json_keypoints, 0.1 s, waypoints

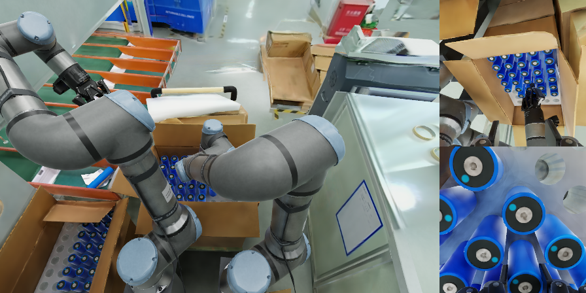R 407 32 143, -15 12 -98, -65 -76 1, 35. L 453 384 483, -22 -60 -77, 97 -18 -13, 51. Camera -124 -67 1063, 62 4 -79, 10 -99 3
{"right": {"points": [424.0, 18.4, 261.2, 424.4, 53.4, 143.2, 388.8, 11.4, 143.5]}, "left": {"points": [478.6, 455.7, 575.4, 487.0, 377.7, 478.0, 418.3, 390.4, 487.4]}}

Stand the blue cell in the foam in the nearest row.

{"right": {"points": [423.9, 18.6, 273.4, 427.1, 56.8, 155.3, 385.8, 8.2, 155.7]}, "left": {"points": [478.8, 455.6, 575.3, 487.4, 377.7, 477.8, 418.8, 390.5, 487.0]}}
